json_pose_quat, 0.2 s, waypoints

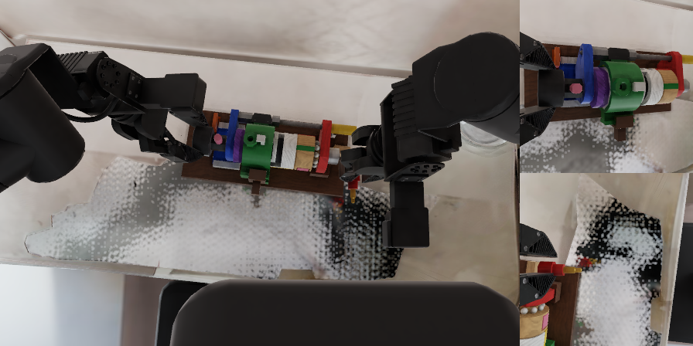R 308 -90 90, -1 8 -100, -9 99 8, 19. L 346 155 68, -2 -47 -88, -100 4 0, 44. Camera 135 36 855, 21 2 -98, 9 -100 0
{"right": {"position": [0.308, -0.090, 0.090], "rotation": [0.004, 0.044, -0.998, -0.039], "gripper": 0.019}, "left": {"position": [0.346, 0.155, 0.068], "rotation": [0.173, 0.672, -0.700, 0.166], "gripper": 0.044}}

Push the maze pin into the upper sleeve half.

{"right": {"position": [0.306, -0.060, 0.117], "rotation": [-0.072, 0.073, -0.993, -0.062], "gripper": 0.000}, "left": {"gripper": 0.000}}
